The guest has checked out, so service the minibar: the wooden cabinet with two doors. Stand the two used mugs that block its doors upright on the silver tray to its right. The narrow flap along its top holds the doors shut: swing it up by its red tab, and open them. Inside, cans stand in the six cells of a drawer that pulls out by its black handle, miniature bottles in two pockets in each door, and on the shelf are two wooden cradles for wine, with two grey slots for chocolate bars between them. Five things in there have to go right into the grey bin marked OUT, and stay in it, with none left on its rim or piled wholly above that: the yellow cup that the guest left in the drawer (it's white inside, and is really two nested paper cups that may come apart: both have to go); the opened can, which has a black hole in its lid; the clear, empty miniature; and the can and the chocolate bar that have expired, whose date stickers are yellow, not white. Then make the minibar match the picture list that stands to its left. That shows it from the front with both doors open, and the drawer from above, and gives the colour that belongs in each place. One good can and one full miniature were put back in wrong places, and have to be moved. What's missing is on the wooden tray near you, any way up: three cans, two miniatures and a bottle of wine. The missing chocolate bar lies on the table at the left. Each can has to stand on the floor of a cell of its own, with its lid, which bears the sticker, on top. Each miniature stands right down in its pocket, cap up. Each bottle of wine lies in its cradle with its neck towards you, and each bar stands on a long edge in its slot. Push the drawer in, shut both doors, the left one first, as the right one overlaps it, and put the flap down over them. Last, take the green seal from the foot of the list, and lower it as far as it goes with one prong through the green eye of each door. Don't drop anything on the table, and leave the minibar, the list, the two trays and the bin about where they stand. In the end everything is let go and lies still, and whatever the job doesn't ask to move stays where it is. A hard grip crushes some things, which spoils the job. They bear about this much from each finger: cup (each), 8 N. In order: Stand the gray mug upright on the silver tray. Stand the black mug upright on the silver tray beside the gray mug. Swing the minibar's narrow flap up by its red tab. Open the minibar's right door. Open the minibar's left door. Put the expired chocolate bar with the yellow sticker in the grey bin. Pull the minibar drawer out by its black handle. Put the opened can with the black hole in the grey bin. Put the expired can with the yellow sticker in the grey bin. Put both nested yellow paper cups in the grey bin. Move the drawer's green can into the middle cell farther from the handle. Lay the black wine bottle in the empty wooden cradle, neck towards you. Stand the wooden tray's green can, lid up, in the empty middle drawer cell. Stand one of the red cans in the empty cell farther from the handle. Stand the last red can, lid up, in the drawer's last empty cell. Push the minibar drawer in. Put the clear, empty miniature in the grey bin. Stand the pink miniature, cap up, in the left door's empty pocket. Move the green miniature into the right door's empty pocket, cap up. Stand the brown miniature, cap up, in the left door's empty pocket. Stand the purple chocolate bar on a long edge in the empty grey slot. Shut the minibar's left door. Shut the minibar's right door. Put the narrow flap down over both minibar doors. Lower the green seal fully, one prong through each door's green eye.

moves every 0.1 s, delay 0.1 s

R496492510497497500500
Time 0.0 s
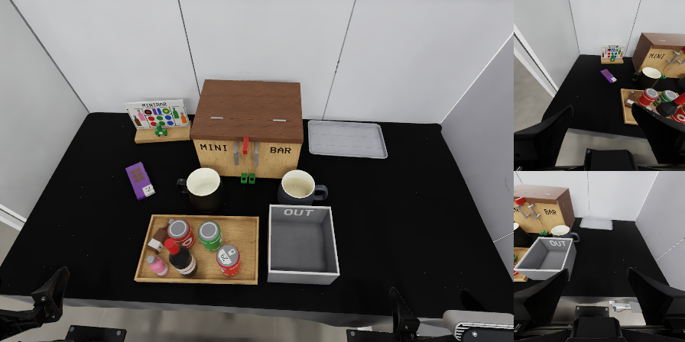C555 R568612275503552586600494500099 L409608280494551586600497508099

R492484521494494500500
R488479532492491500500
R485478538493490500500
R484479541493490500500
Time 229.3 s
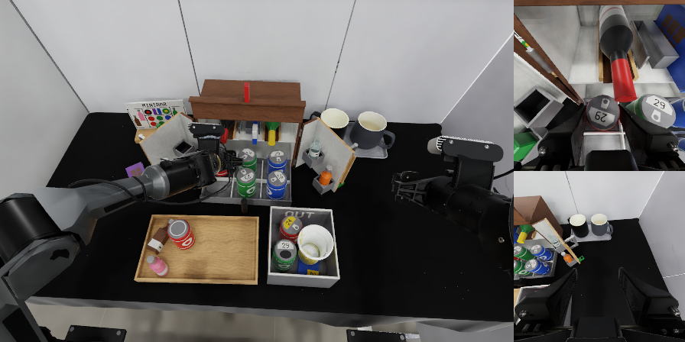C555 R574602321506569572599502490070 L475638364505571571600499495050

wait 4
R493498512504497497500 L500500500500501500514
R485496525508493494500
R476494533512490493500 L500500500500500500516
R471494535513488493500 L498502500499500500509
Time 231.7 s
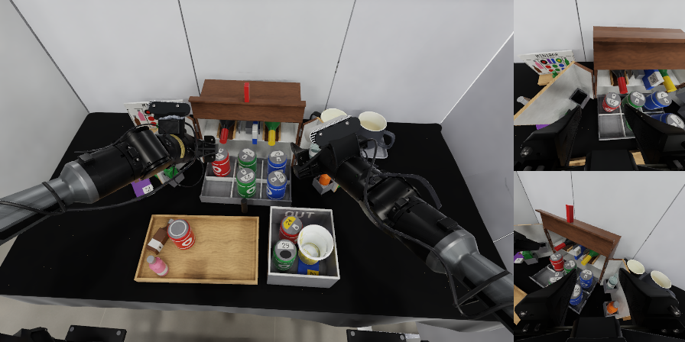C555 R525601347463539585588484545070 L463613354511570570599493491071

R461511491502487501500 L477485492501500498500
R455513489502484501500 L473480490502500498500
R465510490502488501500 L480485493
R466511488501488501500 L479488491501500499500
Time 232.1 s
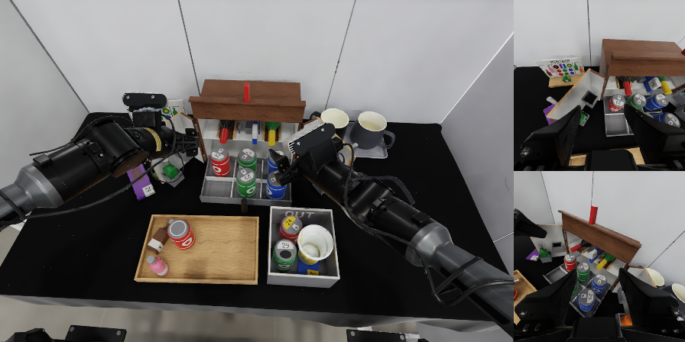C555 R513604346452536580581484556070 L456605352513568573599491491071

R463513485501487501500 L474490489501500500500
R458516482500485501500 L468489487501499500500
R468513485500488501500 L476493490
R469514483500488501500 L475498488499499501500
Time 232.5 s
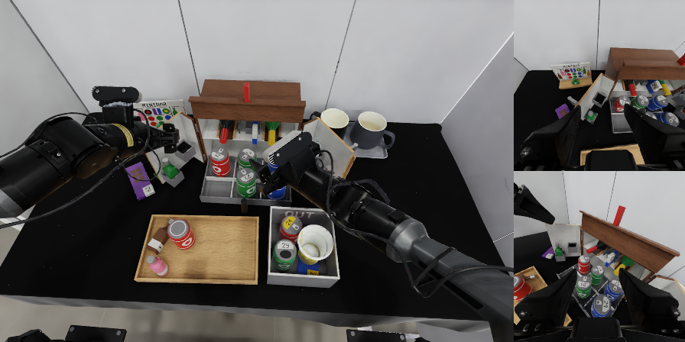C555 R503607344443535574575484565070 L448600350513565575599491491071

R466515480499487502500 L471503484497498502500
R460518476499485502500 L464505481496498503500
R470514480499488502500 L473505485497498502500
R471515478498487501500 L475508483496499502500
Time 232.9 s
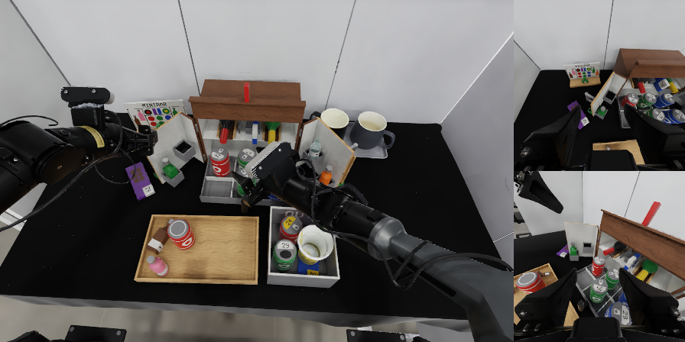C555 R492612339433535565565485575070 L437597345509565575600493493071

R470516475498486502500 L473510480496499502500
R465519471497485502500 L468512476495498503500
R473514476498488502500 L477510481496499502500
R475515474497488502500 L479511480496499502500
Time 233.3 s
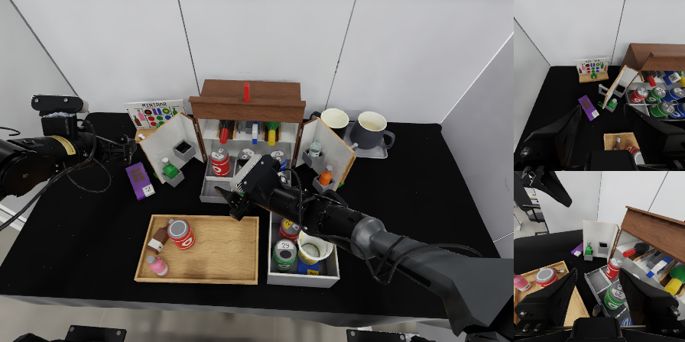C555 R482617333424534555554487583070 L428597339506567574600496496071

R474517470496487501500 L478512477496500502500
R470521466496485501500 L475514473495500502500
R476516471497488501500 L482512479495500501500
R479516471496488501500 L488511484496501500500
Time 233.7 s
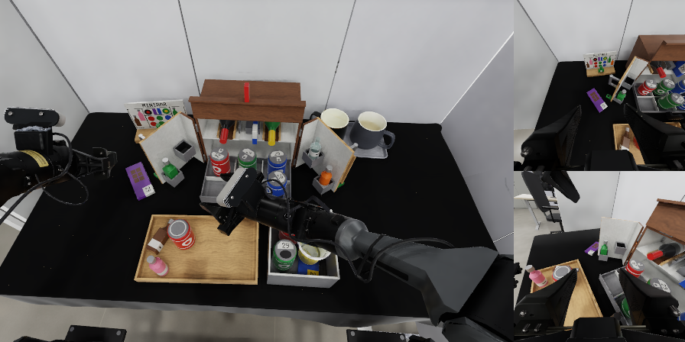C555 R474622326417535544543490590070 L419599333503569572600499496071

R482515472496489502500 L492510487
R482515471496488501500 L493510488
R484514472496489501500 L495510489
R487511476496491501500 L496509491498500500500
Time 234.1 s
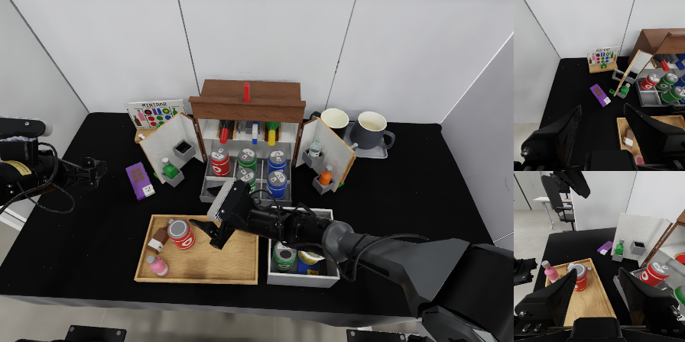C555 R468626319413535534534493594070 L416600328503570571600500496071

R490509479497493501500 L498508494
R492507482497494501500 L500507497
R493507484498495501500 L500507498
R494506484498495500500 L500507499
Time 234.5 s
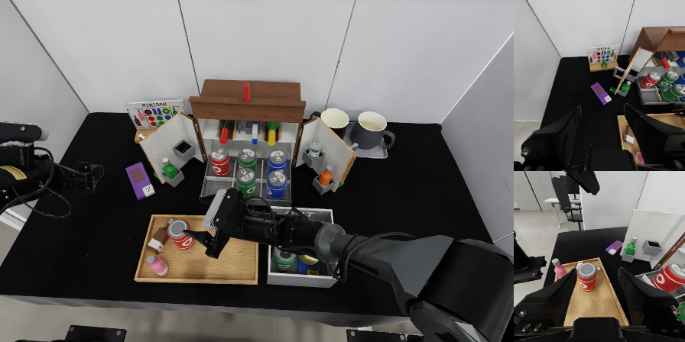C555 R464628315410535527528496596070 L415600327503570571600500495071

R495506484498495500500 L500507499
R495506485497495500500 L500507499
R495506486497495500500 L500506499
R497505488498496500500 L500504500
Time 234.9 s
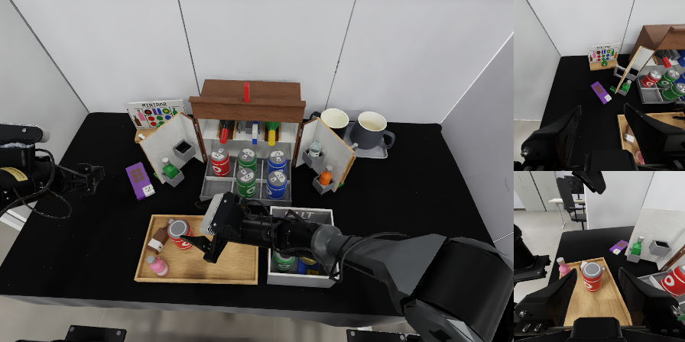C555 R463630313410536524525497597070 L415601326503571570600500495071

R498502490499497501500
R498501492
R498501492
R499502492
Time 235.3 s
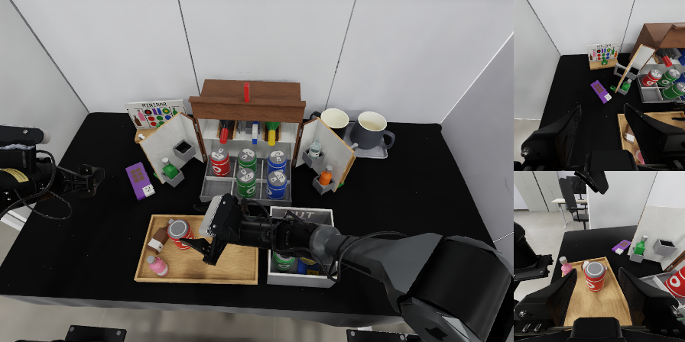C555 R462630312409535522523498597070 L415602326503571570600500496071

R499501493
R500501494
R500500497
hold
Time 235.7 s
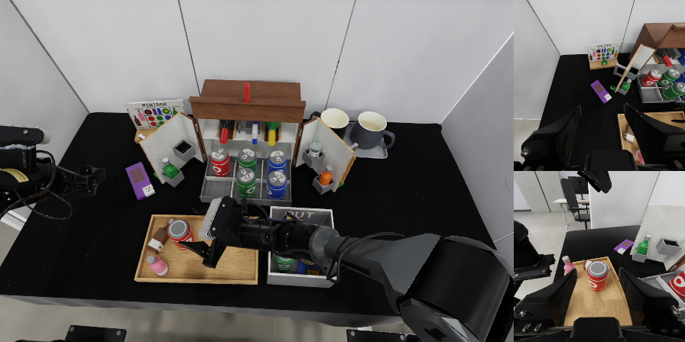C555 R462631310409535521522499598070 L415602326503571570600500496071

hold
hold
R493508502
R485516504
R479521506
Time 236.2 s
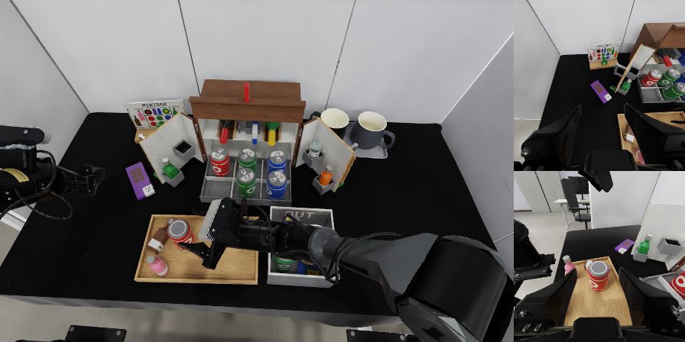C555 R461632310409536520522499598070 L415602326503571570600500496071

R476521508
R478516508
R481513507
R488506505
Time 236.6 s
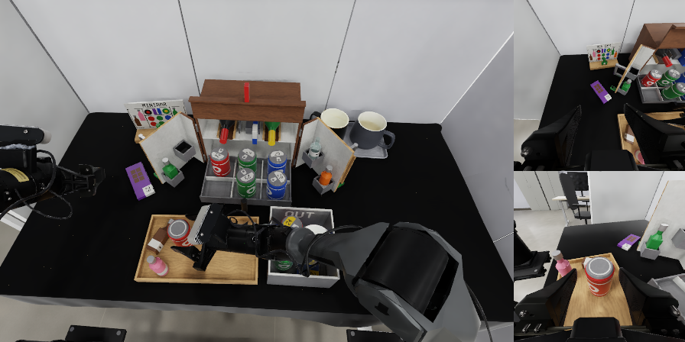C555 R455641311409537520521500598070 L415602326503571570600500496071

R493501504
R496497503502501502494
R496496503502500502494
R496496503501500501488
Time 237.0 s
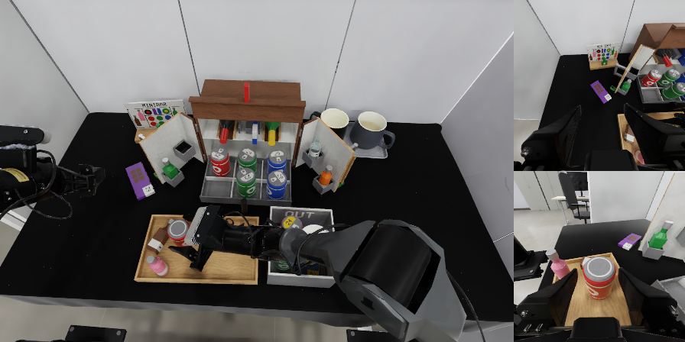C555 R453643311409536521522499598066 L415602326503571570600500496071

R497498502500500501488
R498498502500500500488
R499500501500500500488
R499500501500500500488
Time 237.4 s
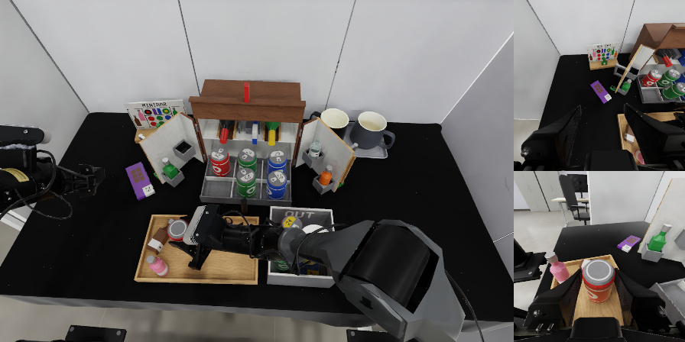C555 R452642312409535521522498598051 L415602326503571570600500496071

R500500500500500500488
R500500500500500500494
R500500500500500500494
R500492500500500500494
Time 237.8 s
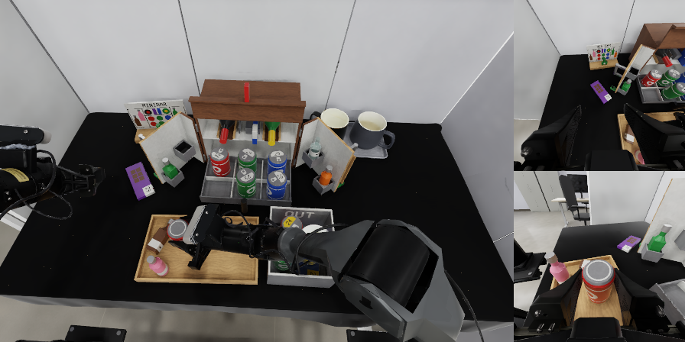C555 R452642312409535521522499598050 L415602326503571570600500496071

R501484500500500500504
R501478500
R501472500
R499474501
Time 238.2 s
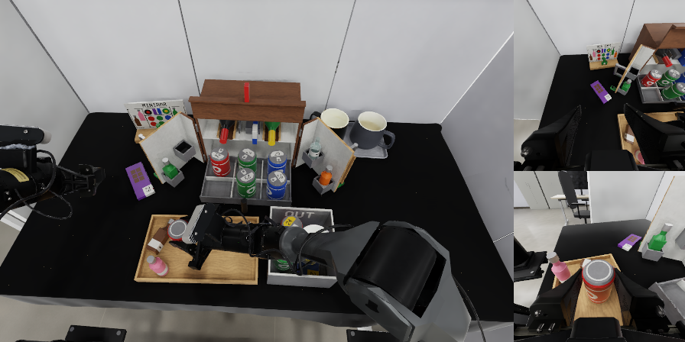C555 R453641312410538520522499598050 L415602326503571570600500496071

R498479501501500503500
R498485501
R499487501
R499486501502500503500
